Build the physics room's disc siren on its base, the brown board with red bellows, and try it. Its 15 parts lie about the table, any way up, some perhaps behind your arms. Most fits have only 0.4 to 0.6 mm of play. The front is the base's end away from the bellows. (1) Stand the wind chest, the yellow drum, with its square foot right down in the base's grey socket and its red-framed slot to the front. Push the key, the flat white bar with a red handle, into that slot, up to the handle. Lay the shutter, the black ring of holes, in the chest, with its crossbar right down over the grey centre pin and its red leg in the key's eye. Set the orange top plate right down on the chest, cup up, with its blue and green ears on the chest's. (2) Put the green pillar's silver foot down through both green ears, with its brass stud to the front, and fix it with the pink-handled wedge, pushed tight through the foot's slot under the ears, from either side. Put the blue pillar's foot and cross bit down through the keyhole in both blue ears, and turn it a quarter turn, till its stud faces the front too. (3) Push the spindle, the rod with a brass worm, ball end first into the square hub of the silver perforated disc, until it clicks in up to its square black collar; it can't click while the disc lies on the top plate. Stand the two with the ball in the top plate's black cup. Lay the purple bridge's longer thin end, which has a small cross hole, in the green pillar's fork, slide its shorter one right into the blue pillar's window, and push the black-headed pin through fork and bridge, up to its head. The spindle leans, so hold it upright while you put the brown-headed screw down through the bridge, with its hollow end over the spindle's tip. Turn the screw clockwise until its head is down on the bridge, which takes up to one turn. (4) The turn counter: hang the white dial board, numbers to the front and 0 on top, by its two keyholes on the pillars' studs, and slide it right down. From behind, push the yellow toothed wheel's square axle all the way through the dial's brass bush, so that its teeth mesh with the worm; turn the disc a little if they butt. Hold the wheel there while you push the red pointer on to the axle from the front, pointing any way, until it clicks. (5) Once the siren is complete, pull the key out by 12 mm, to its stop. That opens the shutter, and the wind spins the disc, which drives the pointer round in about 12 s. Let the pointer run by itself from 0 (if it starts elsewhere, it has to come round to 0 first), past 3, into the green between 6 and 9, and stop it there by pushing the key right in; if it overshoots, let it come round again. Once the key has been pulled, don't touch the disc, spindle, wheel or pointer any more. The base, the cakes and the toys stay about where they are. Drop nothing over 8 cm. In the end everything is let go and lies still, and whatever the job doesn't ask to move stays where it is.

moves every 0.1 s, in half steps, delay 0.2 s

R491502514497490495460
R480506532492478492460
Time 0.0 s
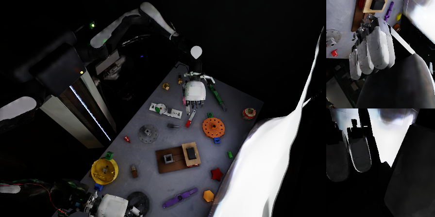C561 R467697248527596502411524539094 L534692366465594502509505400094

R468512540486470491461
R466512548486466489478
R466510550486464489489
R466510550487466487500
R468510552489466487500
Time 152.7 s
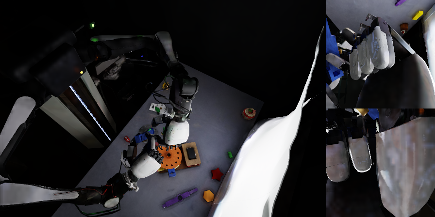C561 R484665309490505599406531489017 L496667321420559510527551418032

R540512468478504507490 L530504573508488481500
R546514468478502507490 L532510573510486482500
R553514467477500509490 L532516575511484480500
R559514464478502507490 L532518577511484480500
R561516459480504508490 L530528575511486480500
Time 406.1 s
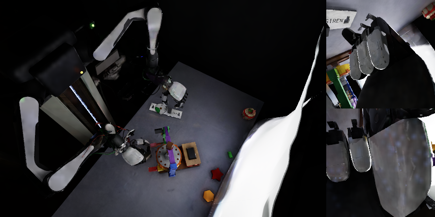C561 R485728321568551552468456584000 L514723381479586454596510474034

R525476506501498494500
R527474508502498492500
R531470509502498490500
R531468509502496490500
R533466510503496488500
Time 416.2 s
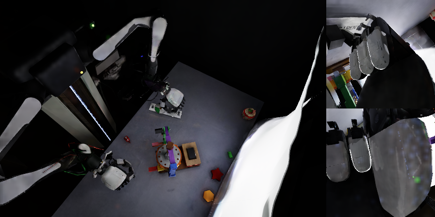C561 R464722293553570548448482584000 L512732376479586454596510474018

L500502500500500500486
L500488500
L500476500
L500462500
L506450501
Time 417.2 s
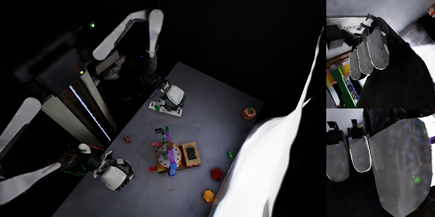C561 R464722293553570548448482584000 L512725376478586454596510474018

L502496500
L502496500
L502496500
hold
hold
hold
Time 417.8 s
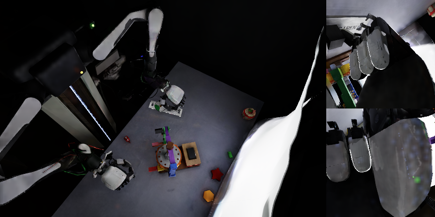C561 R464722293553570548448482584000 L512725376479586454596510474018

hold
R481500496 L508488481489492502490
R461500493 L515474462476484505490
R438500486 L520466457470482505490
R426500481 L521466462472482504490
R433500480 L519472472481484502490
R437500481 L522466466475484502490
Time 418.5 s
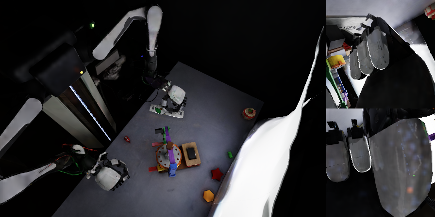C561 R452722291553569549448482583000 L515719368483575437598510484018

R438498484 L524458458468480505490
R458500486 L528452457466480506490
R481500492 L530448458464478506490
R500496498 L529448464466480506490
L528446466466480506490
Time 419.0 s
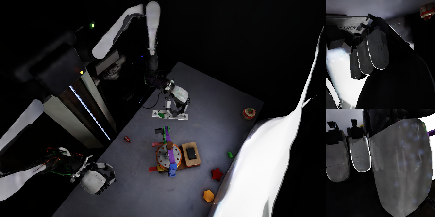C561 R442723289553570548448482584000 L519710359490556418599513497018

L530444468466480506490
L530444470464480506490
L529444472464482506490
L530444476464482506490
L532440479464482506490
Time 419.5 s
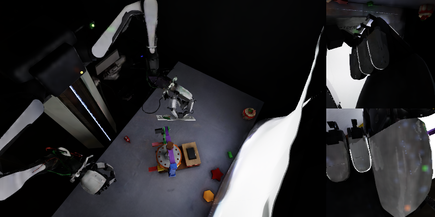C561 R443722289553570548448482584000 L525696350504525403597522509018

L531440480464482506490
L530440484463482508490
L528442486463482508490
L529442490461484508490
L529442490461484508490
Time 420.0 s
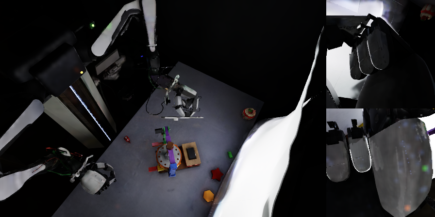C561 R443722289553570548448482584000 L532681345518494402593533515018

L528444494463484508490
L526442496461484508490
L525444498463486508490
L525446500463486508490
L526448502461486508490
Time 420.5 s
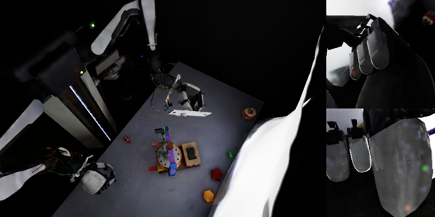C561 R443722289553570548448482584000 L538668343532465412588545514018

L524450503461488508490
L522454503461488509490
L520454503461488509490
L518458502461490509490
L518460502461490509490
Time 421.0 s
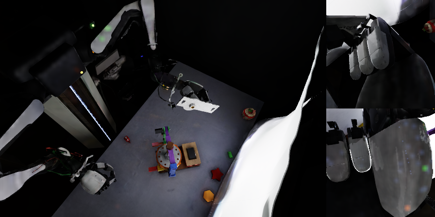C561 R443722289553570548448482584000 L543657345544443430583555508018

L516464502463492510490
L514466501465492510490
L509478498476496507490
L507482497478496505490
L507484497478496505490
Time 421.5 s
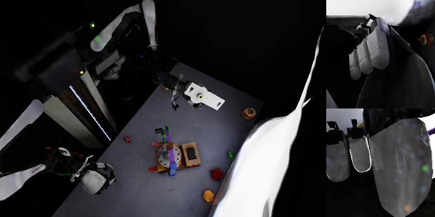C561 R443722289553570548448482584000 L547648346554430453578562497018

L507484497478496505490
L505488497485498505490
L503490497485498505490
L503488497481498504490
L503488495481498504490
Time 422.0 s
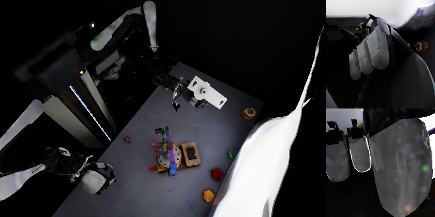C561 R443722289553570548448482584000 L548644347559426469575565488018

L504488493482498506490
L503492495487500503490
L501496496494500501490
L499500496
L499502496
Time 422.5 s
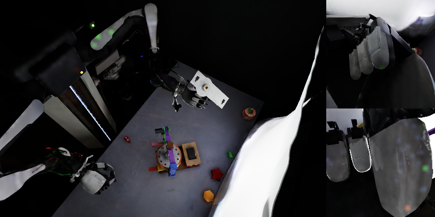C561 R443722289553570548448482584000 L549642347561424478574565482018

L501502496
L501502496
hold
hold
hold
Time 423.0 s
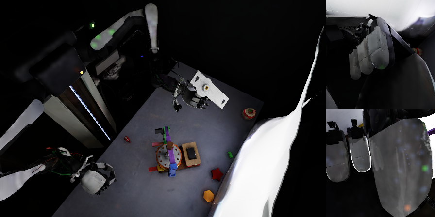C561 R443722289553570548448482584000 L549642347562424479573565482018

L501492496485498505490
L503484495469496509490
L501482488460498511490
L496482481460500511490
L492486472460500511490
L489488467460500513490
L484492455462504514490
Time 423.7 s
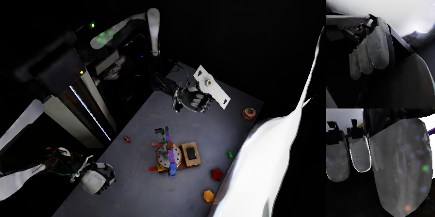C561 R443722289553570548448482584000 L550638345570428506568563463018

L477492448460506513490
L469494438460508511490
L463496430462508512490
L454498422464512512490
L447500418467514511490
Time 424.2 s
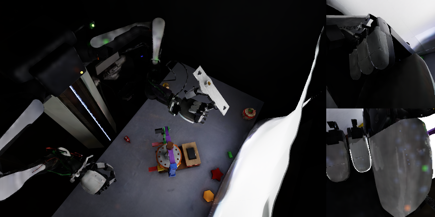C561 R443722289553570548448482584000 L546637337577441526561555444018

L456500432478512507490
L451500435480510506490
L447502436477510509490
L443502434475512509490
L435506427478516507490
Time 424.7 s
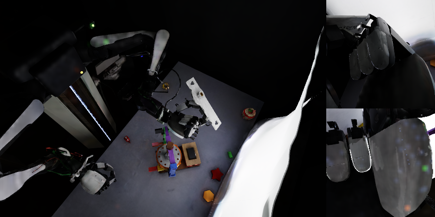C561 R443722289553570548448482584000 L536638323583456534553544427018

L432508431480514508490
L431510433480514508490
L448508449487512505490
L445510453488512506490
L439516453486510509490
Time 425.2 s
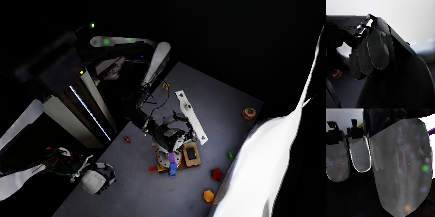C561 R443722289553570548448482584000 L523639310589467532543534416018

L434518450483512511490
L445512454488512508490
L442516460488512508490
L439522463486512509490
L431528460485512511490
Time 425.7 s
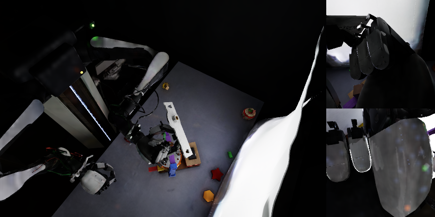C561 R443722289553570548448482584000 L512643302593479530535526410018

L443520464490512508490
L442524468490512510490
L441534472486510515490
L437542471484510517490
L447528473490510510490
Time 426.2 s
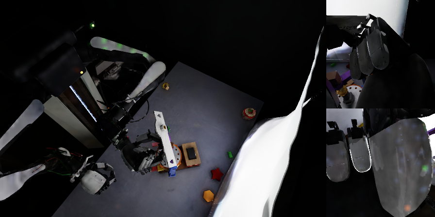C561 R443722289553570548448482584000 L501649297596492526527518405018

L450534478491510512490
L453548483488510518490
L452554485487508520490
L460564489489508522490
L469568493488506524490
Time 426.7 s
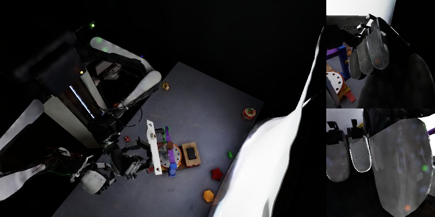C561 R443722289553570548448482584000 L489662292598511518517510402018

L480564497489506522490
L495566505491502522490
L506566510493500523490
L513570513493498523490
L512544511497498512490
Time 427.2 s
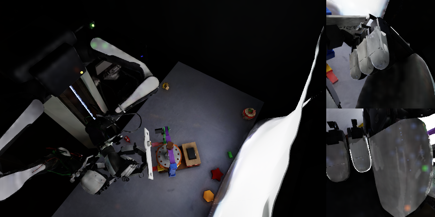C561 R443722289553570548448482584000 L486678292593534513513503401018

L521540515498498510490
L527546518494496515490
L530550521496496516490
L526540520499496512490
L529520515499496506490
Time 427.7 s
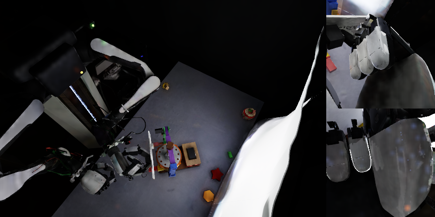C561 R443722289553570548448482584000 L489690295588547513515501401018

L532506512
L533502510
L528500511500498500490
L522502509
L521500507
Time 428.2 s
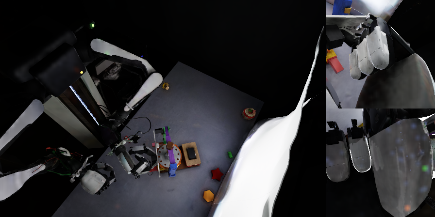C561 R443722289553570548448482584000 L494693297586550514516500401018

L519498506
L519498506
L519498506
L513498505
L507498504
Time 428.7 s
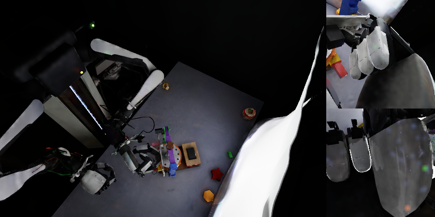C561 R443722289553570548448482584000 L498693298586550515516501401018

L504498501
hold
hold
hold
hold
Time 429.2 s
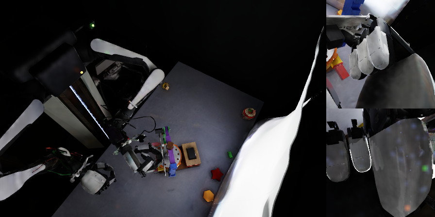C561 R443722289553570548448482584000 L499693298586549515517501401018

hold
hold
L502494502
L505490503
L503490503
L504496501
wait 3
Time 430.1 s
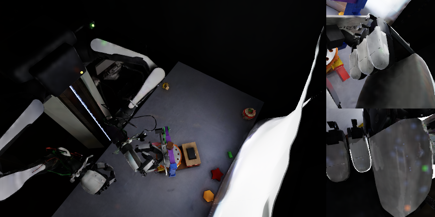C561 R443722289553570548448482584000 L500691299586549515517501401018

L502500500500500502490
L503500503
L505498503
L508500502
L508500500
L508500502
L504498499
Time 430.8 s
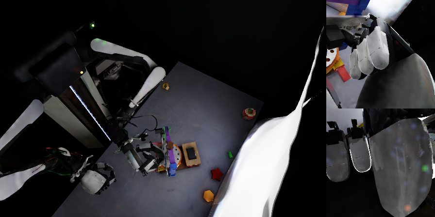C561 R443722289553570548448482584000 L501692299585550515517501401018

L502498498
L502498498
L500496500
L502496502
L501498504
L503498505
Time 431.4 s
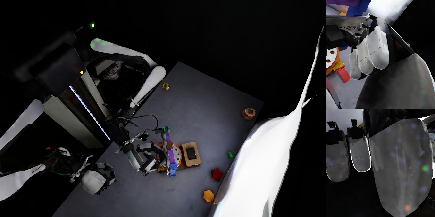C561 R443722289553570548448482584000 L501691299585550515516501401018

L503502505
L503504503
L504504501
L502502498
L501502496
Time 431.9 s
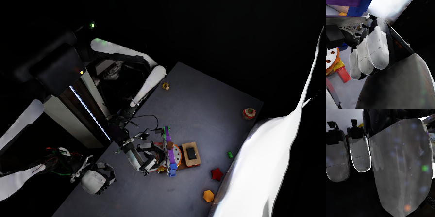C561 R443722289553570548448482584000 L501691299585550514516501401018

L501500496
L500498498
L502498500
L505500503
L506500501
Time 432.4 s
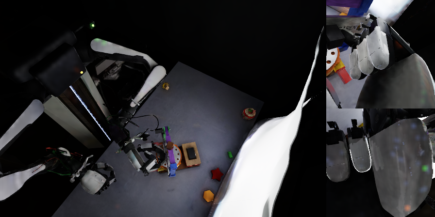C561 R443722289553570548448482584000 L502691299585550515516501401018

L506500501
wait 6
L500502502
L500506502
L500508500
L500510500
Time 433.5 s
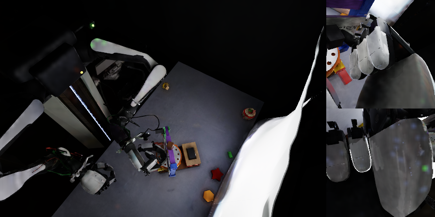C561 R443722289553570548448482584000 L503691299585550514516500401018

L500512500
L500514500
L500516502
L500518502
L500518502
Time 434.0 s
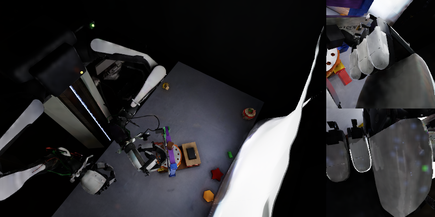C561 R443722289553570548448482584000 L503692299586549513516499401018

L500520502
L500514502
L500512502
L498512502
L498510502
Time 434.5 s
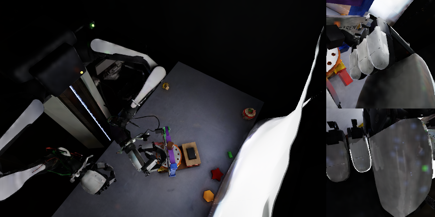C561 R443722289553570548448482584000 L503693299587548514516499401018

L498510502
L498510502
L498510500
L498508500
L498508502
L500508502
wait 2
L500498500500498500525
L500498500500498500525
L500498500500500500519
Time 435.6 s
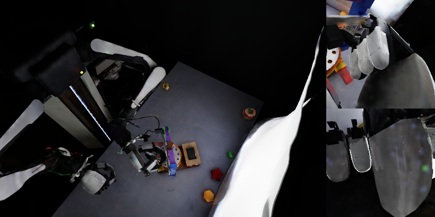C561 R443722289553570548448482584000 L503695299585550515516501401022

L500492498498500498512
L500492498498500498508
L500494498498500500506
L500496500498500500505
L500496500498500500505
